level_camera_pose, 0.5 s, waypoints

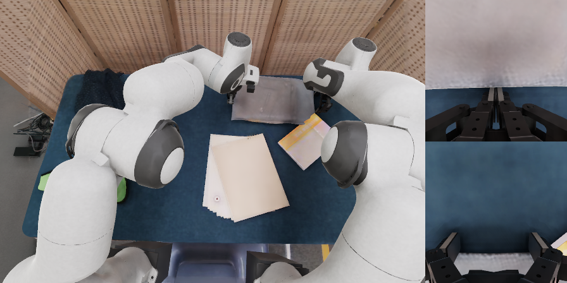R 441 848 503, 0 100 -1, -7 -1 -100, 74. L 69 832 510, -1 100 0, -11 0 -99, 2. Camera 858, -1 93 36, 100 1 0
R610712376500600499493499400074 L517708378499600500489500401002

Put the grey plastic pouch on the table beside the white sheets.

R606712376500600499492499400074 L520708378499600500490500401000
